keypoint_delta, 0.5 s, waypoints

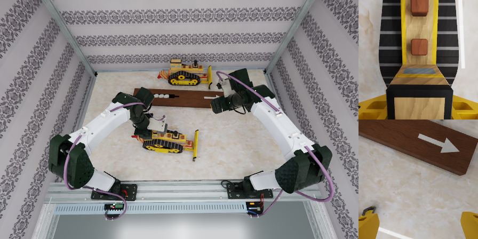R 192 645 445, -17 86 47, 94 0 35, 77. L -136 715 335, 24 97 -3, -13 0 -99, 31. Camera 848, -1 87 49, 100 1 0

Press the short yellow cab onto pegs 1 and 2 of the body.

R500500500496500498504500501 L496485500496500488500500512
